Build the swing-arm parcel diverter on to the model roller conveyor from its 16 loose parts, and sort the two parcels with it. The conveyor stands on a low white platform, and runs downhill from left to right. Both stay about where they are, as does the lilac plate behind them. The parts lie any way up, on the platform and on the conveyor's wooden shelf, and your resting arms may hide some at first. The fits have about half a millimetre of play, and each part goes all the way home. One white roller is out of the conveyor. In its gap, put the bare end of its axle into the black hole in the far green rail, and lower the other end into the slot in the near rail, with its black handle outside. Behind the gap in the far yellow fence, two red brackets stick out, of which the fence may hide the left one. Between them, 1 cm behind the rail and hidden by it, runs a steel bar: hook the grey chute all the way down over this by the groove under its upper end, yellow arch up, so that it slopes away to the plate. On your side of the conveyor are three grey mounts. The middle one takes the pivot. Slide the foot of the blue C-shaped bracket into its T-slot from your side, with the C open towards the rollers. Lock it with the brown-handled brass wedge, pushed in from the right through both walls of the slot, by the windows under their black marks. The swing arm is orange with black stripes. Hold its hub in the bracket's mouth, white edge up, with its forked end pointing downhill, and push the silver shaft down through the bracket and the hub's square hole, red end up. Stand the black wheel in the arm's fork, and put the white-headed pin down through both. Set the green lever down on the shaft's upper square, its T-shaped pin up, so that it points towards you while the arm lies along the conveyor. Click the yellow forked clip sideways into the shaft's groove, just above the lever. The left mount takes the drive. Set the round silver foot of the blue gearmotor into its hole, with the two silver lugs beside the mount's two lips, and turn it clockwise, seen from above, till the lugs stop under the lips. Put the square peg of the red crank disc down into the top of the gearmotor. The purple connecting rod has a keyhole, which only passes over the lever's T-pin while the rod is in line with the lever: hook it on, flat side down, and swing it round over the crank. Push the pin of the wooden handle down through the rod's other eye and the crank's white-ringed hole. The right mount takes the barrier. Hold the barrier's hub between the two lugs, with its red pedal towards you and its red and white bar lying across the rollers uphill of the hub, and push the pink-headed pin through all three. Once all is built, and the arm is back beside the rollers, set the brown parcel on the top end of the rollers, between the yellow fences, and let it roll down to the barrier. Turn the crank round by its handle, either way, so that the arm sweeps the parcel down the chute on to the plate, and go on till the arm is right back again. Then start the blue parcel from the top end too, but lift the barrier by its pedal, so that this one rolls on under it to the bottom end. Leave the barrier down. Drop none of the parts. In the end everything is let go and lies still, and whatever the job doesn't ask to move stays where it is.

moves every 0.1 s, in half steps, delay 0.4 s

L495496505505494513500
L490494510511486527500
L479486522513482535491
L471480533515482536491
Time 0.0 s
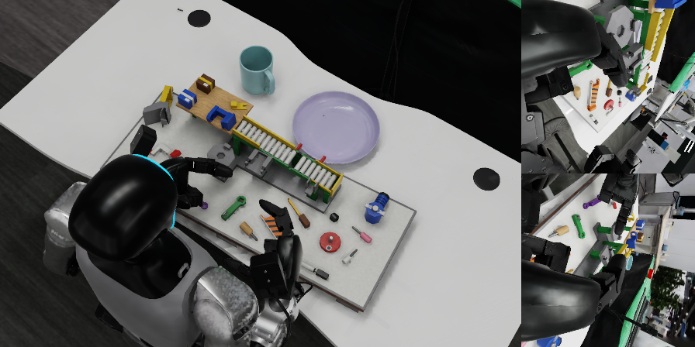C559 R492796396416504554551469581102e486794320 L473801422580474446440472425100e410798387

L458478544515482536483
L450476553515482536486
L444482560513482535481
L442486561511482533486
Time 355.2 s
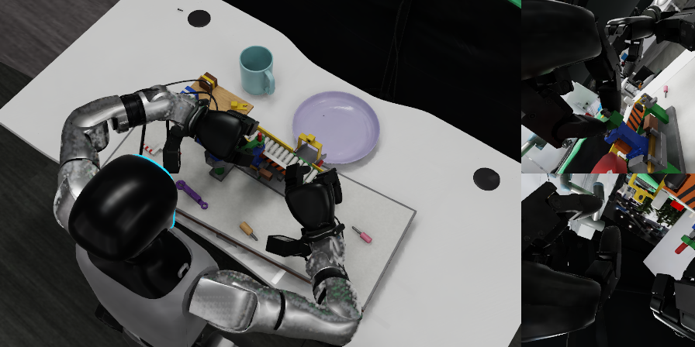C559 R523797425521541589431442543021e529775348 L491801444559570540445500583010e423765431

L500508502
L498506502
L496506499
L498506502
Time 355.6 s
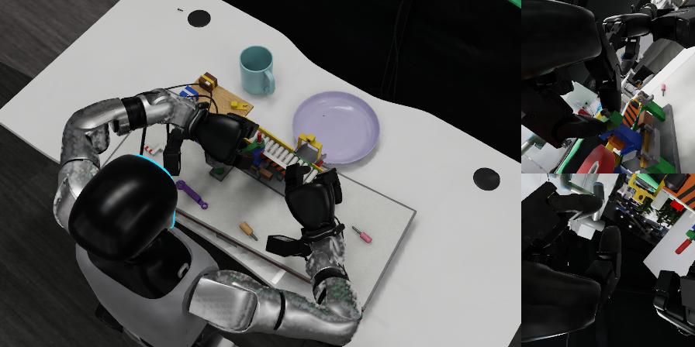C559 R523797425521541589431442543021e529775348 L491803444560570539445500583010e423766431

L498506502
L498506502
L498506500
L498504500
L498504500
L498504500
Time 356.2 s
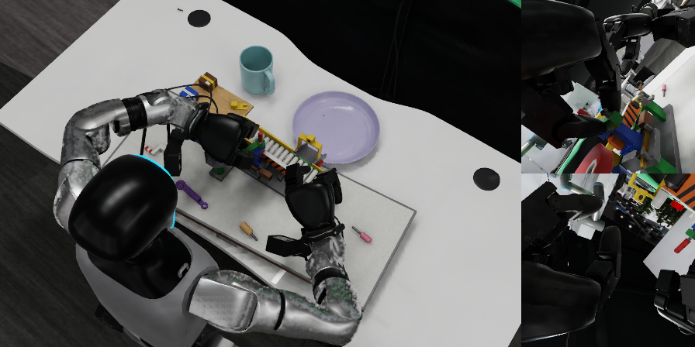C559 R523797425521541589431442543021e529775348 L491803444560569539445501583010e423766431

L498504500
L498504500
L498504500
L498504500
hold
L498504500
L498504500
L498504500500500502520
L498504500500500502520
L498504500500500502514
L502492498499502496511
L504490499499502496508
L504492499500500498507
L502492500500500498506
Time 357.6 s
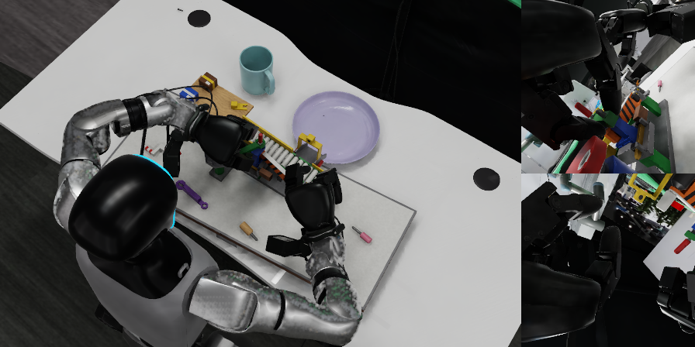C559 R523797425521541589431442543021e529775348 L490805444557571540444498583017e423767431

L502494500500500498505
L502496500500500498505
L502496500500500498505
L502496500500500500505
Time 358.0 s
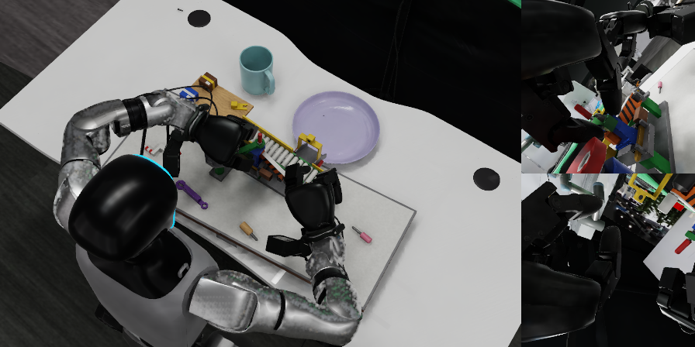C559 R523797425521541589431442543021e529775348 L491804444558571540445499583020e423767431

L500498500500500500505
L500500500500500500505
R496504479501502496500 L496492497500500500505
R493508458 L495484497500500500505
R487510444502500492500 L489470492
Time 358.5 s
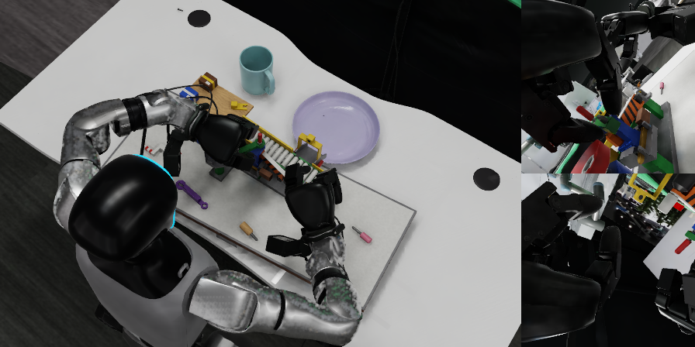C559 R523797425521541589431442543021e529775348 L491804444559570540445499583021e423766431

R481508443504498491500 L486458489
R485504464504498493500 L490462490492486498500
R491500486 L493472492484472499500
R495500497 L496480497478462497500
